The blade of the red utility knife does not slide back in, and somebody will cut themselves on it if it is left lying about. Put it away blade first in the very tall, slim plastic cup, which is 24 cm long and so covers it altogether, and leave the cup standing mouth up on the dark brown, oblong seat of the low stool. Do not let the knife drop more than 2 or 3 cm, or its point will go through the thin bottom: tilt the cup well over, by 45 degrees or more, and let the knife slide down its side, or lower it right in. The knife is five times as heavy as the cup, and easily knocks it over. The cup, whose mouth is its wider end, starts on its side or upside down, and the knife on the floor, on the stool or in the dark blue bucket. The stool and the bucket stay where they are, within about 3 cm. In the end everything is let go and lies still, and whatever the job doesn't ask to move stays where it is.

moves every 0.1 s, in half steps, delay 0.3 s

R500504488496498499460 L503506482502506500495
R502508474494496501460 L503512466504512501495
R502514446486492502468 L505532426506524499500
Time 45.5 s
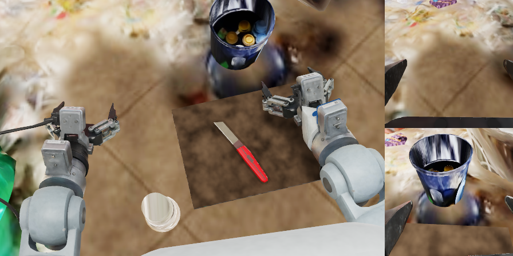C577 R549740339476557579595498531101e604685197 L449741324502557582600499499101e447689172

R503520426480490499487 L510544396508534499500e419420431
R500518409478486499500e560446479 L512564368506542501500e412410438
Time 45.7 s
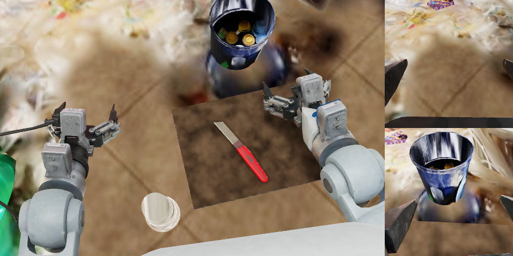C577 R549741337475558577595499531083e605684196 L450741323504556583600499495099e445687170

R497516398478482501500e571434482 L523566364508546499500
R498514393480480497500 L527572364507548497500
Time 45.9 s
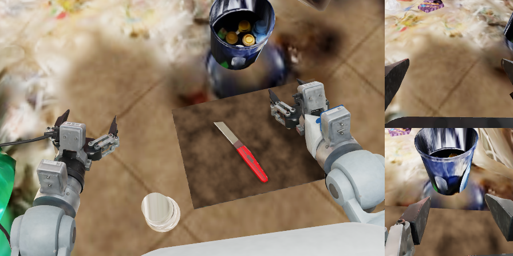C577 R550743331473563573594501534063e608681194 L451743316513552585599499485097e439681164

R494510392481480495500 L530576367505550497500
R490502393483480495500 L537574376507552495500
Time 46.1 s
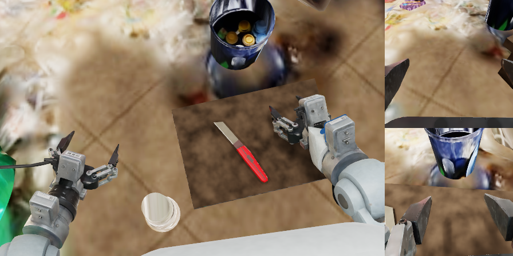C577 R550745321469568566592504539062e614676192 L454747303527548584595500469097e431673159

R488496393485478494500e568420506 L545576379507554495500
R487492399487478492500e568420516 L544572397505550495500
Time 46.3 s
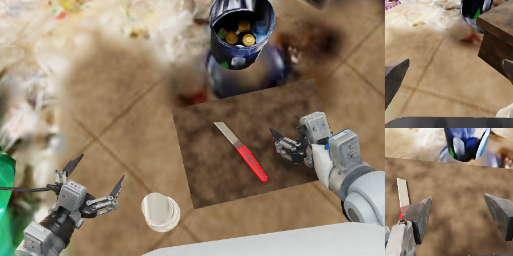C577 R549747310466573558589506545062e620669190 L458753290543544579588500452097e425668157

R484490407489480492500 L544564412505546493500
R484490431492486497500 L531546440503534494500
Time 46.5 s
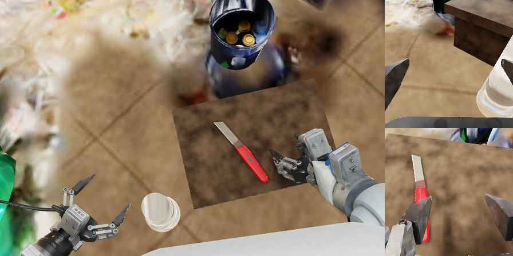C577 R549747300463578551586507551062e625662189 L463759278559540570577500436097e420667160

R491492454494490497500e533462521 L518536460500522498500
R495496479498494498500e525478524 L509518483500510498500e508516511
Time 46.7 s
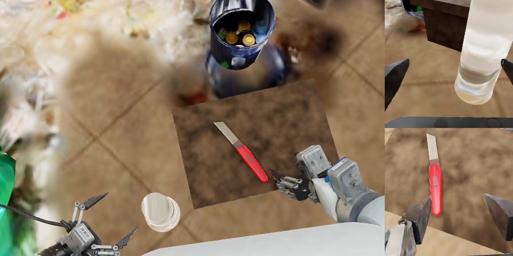C577 R548746290462581545582507557062e631655190 L468765268572536560564501423097e417670164

R495498493 L503510492e512508500
hold
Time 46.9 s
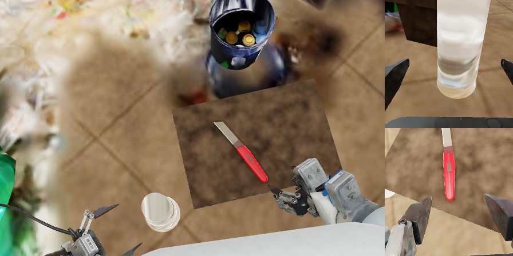C577 R547746284462583541580507560062e634651190 L471769262578534552555500417097e416672168

hold
hold
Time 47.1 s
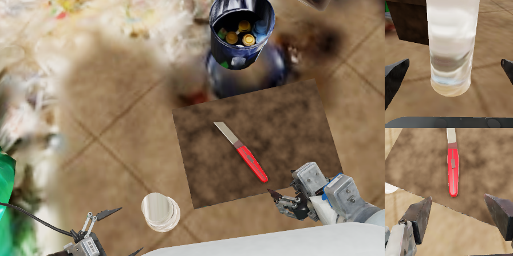C577 R546745282461583540579507561062e636649193 L472771261580534549552500415097e417674169

hold
hold
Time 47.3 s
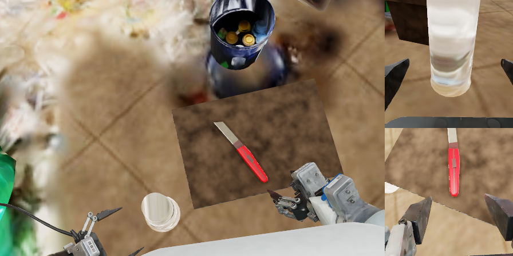C577 R546745282461583540579507562062e636649193 L472771261580534550553500415097e417674169

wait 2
R495508503 L503502505
R493516509 L509506507
R485540518 L522514513
R478558523e490556541 L532520519500500502500
R474562522e491554547 L539520522
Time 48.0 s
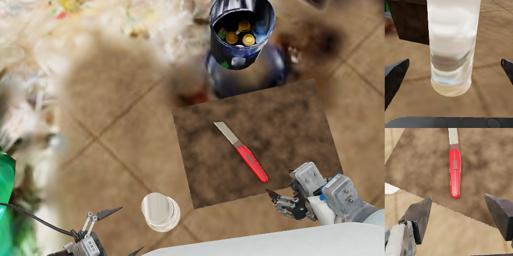C577 R545746283461583541578507562062e635650193 L472771261580534550553500415097e418675170

R478560523 L539520524e535530511
R483546518498502500483 L539518522e535528511
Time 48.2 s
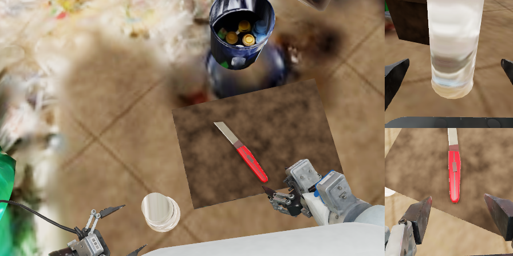C577 R543750285461583541578507562062e634654195 L475773263580534549553500415097e419676170

R488536512498502500483 L535516523
R491526507498500500488e503514531 L531516523
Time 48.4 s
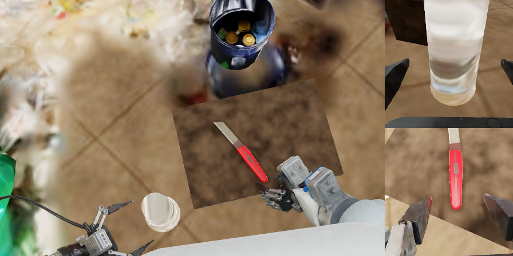C577 R541756287461583541578506562062e633660200 L479775265580534549552501415097e422679171

R493522505e511506536 L534514519
R499514506 L525510512
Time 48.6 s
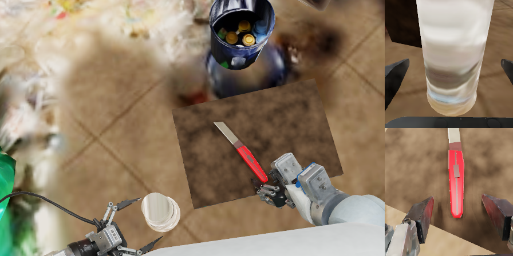C577 R539760289461583541579507561053e631664201 L482777267580534549552501415097e426682173

R498510502 L515506508
R500506500500502500460 L508504503500500500460
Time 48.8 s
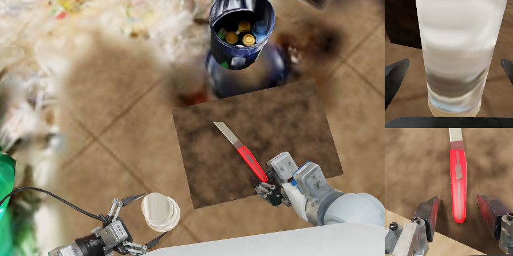C577 R538762290461583540579507561046e631665204 L485778270580534550553501415097e427684174

R500504498500502500460e506498511 L504502501500500500460
R500504498498500500466e506496511 L502502498500500500460
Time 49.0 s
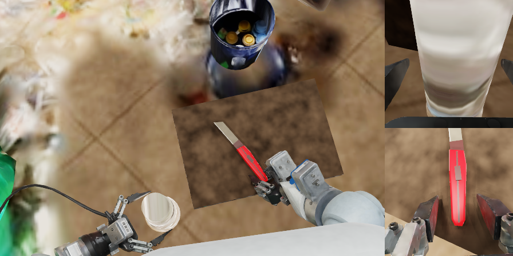C577 R538763290461583540579507562046e632666206 L487779271580534550553501415097e429685175

R502504498498498500484 L502502498500500500460
R502504498500500500483 L502502498500500500460
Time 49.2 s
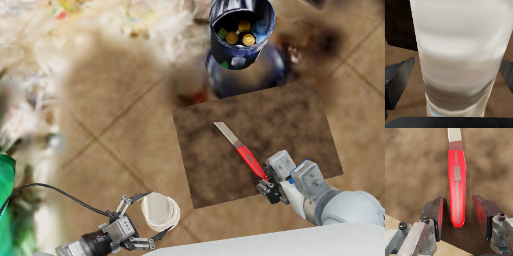C577 R537763291461583541579507561026e632666206 L488779272580534550553501415081e429685175

R502504498500502500483 L502502498500500500460
R502504498
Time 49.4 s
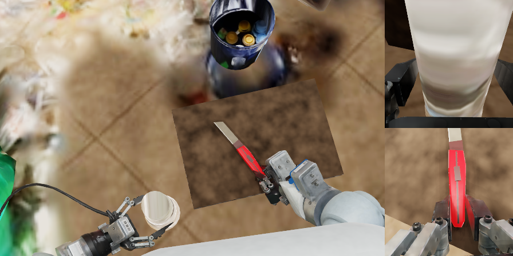C577 R537763291461583540579507561018e632666207 L488779271580534550553501415075e429685175

hold
hold
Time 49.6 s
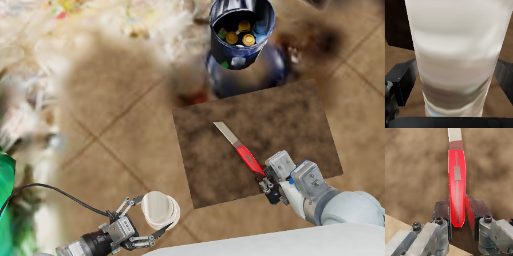C577 R537763291461583541579507561018e632666207 L488779272580534550553501415075e429685175

hold
hold
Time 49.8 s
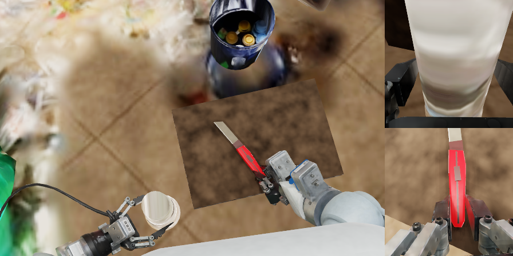C577 R537763291461583541579507561018e632666207 L488779272580534550553501415075e429685175

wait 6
R502492498 L500488498
R502484498 L500478498
R500458498 L500446500
R495434503e533466525 L497420508500500498490
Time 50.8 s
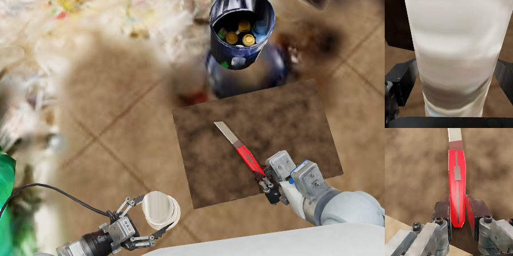C577 R537763291461583541579507561018e632666207 L488779271580534550553501415075e429685175

R492418513504494501490e540460542 L499402510504502501490
R489416517504490499490 L501398508508502503490
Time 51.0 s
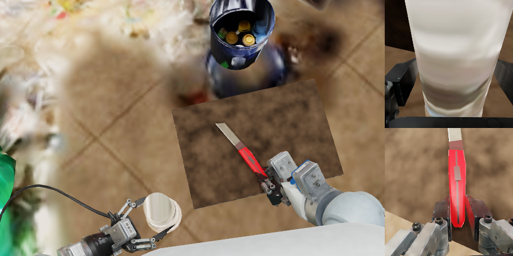C577 R539762290462584540579507561018e633664207 L489777270580535549552500415075e428684173

R483428534505478497490 L502412510521508509490
R481442556507466493490e529478603 L504428511530514517490
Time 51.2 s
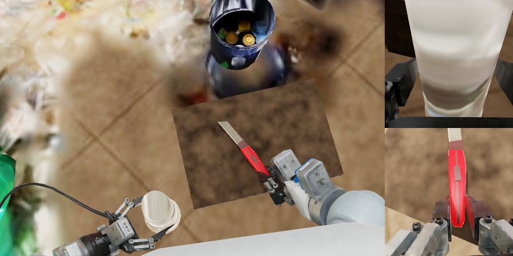C577 R539756290463584539579507561018e636661209 L488770270580536549552499415075e426680170

R482458578508454489490e537452671 L504448515539518524490
R479468584508444485490 L506456517544522529490
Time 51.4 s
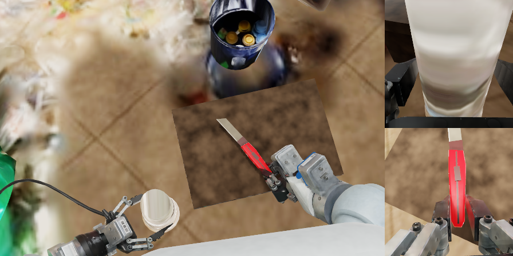C577 R539749291462585537576506565018e639658214 L489762270580536549551504414075e423676166

R487474589511440483490 L505462519544524529490
R485474589509438483490e487430664 L507460521546526527490
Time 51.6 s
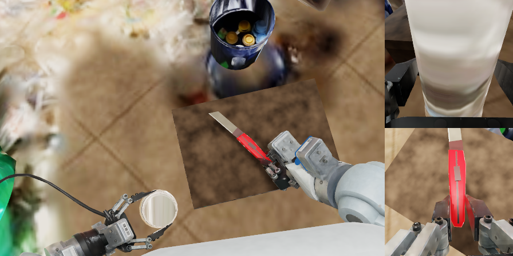C577 R537745296459585533567503575018e642655226 L489757271580537548545517412075e422673164

R488470593509438483490e475450636 L507462523545526525490e467492515
R486468593508436485490e465470614 L508462526545526523490e456488524
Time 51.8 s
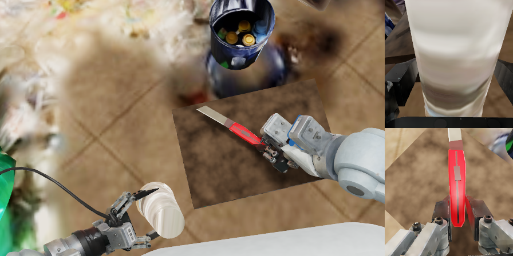C577 R534742303457586527551499586018e644649244 L490754271580539546534535413075e422673163

R482466590508444489490 L511462522543530523490
R479470572505448491490 L515462522541528520490
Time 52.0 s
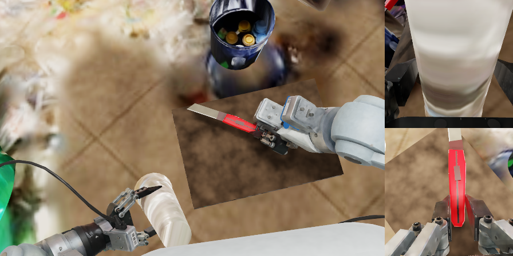C577 R532740310457588519532495595018e643645258 L490752273580540545521552417075e421672164

R478466567505446491490 L512462528543528521490e461496531
R476464567505444491490 L509460532546528519490e447490541
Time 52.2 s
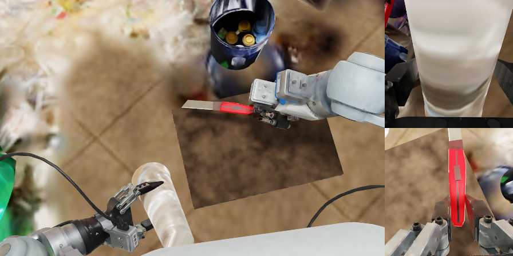C577 R531737319458590511509491599018e639642269 L490750274580541543507566425075e417671166

R476462567505446493490 L514462528544532519490
R476462565505446493490 L518462527542530516490
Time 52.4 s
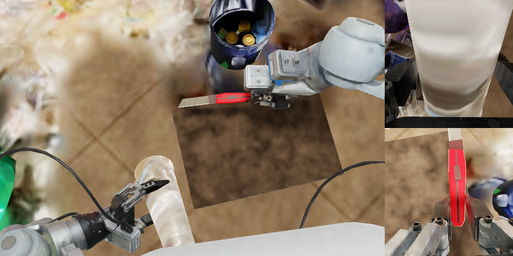C577 R529734325459591504489490599018e635641277 L492747276581541541494576435075e416672168

R475462561507446493490 L517460533546530515490e452492551
R471460558507446495490 L515462533546530515490e440484562
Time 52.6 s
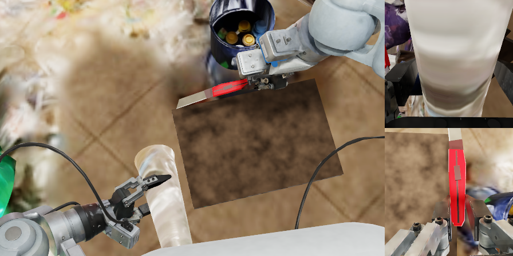C577 R526731330462592497468490594017e629639286 L492745279582542539481584450075e411671172

R472458552507446495490 L515464533544530515490
R474456553507446495490 L519462533545530513490
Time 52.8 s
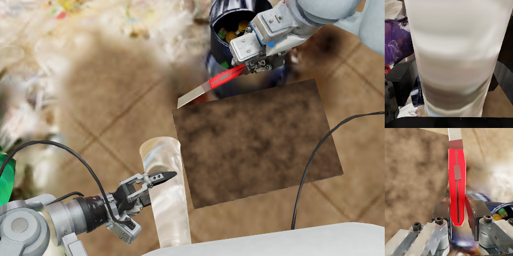C577 R524727336465593491450489586017e623637293 L494742282584541536471589466075e408671176

R470452548509446497490 L519462537545528511490e457488568
R469452546509446497490e430448548 L518464541545528509490e452482576
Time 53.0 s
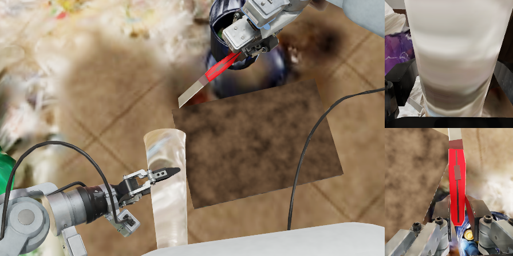C577 R521723341469594486433489573017e616635299 L495739285585541534462591485075e403670182

R470454538509452497490e435440541 L515470535543526509490
R476456537509456497490 L515472535539522508490
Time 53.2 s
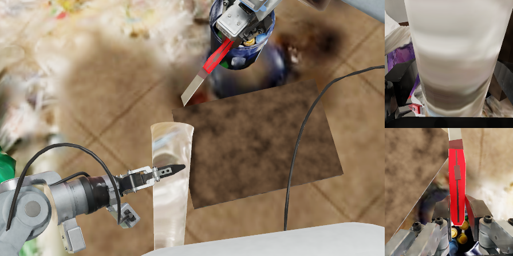C577 R518718345473595483419488558017e608632305 L497736288586539532457590504075e400670187

R484470524506468499490 L509478524528514504490e482492540
R486480514504480501490 L505482519518508501490e481488534
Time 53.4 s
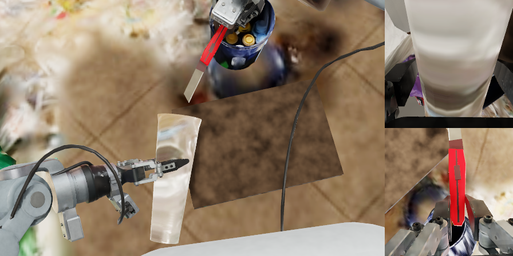C577 R514714349477595480410487541017e601628310 L498733292588538529455587523075e396669194

R495490505502490500490e489466506 L503492505506506501490
R498494502e493468505 L503494505
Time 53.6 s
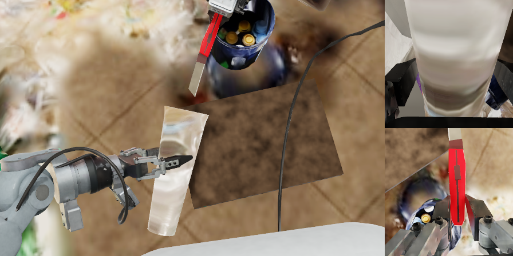C577 R512710352481596480405487527017e596624312 L499731295589536528455581537075e395669198

R504498503 L500494502
L500494500
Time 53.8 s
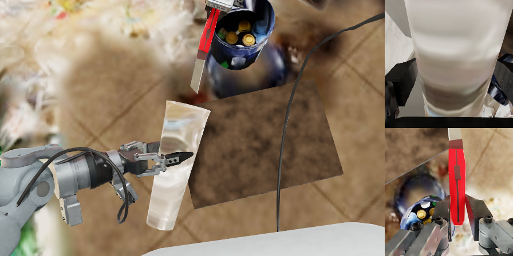C577 R511708353482596480403486522017e594622313 L500730296589535527456579542075e393668201

L502494500
R497500495 L502494500
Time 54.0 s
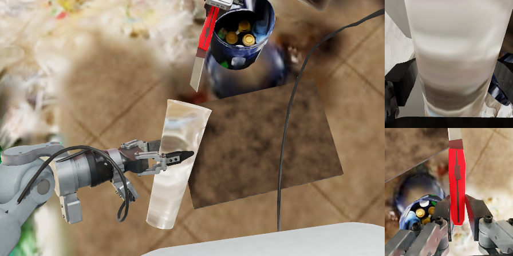C577 R511708354482596480403486522017e593619314 L500730296590536527456579543075e393668202

R496500497 L500494500
L500494500
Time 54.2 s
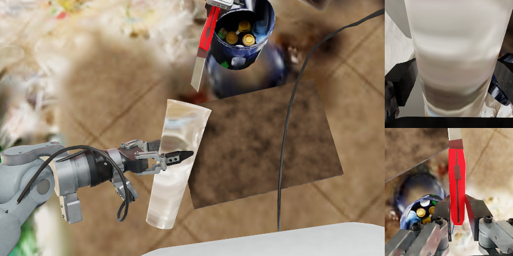C577 R512708354482596480403487521017e593619314 L500730296590536527456579542075e393668202

hold
hold
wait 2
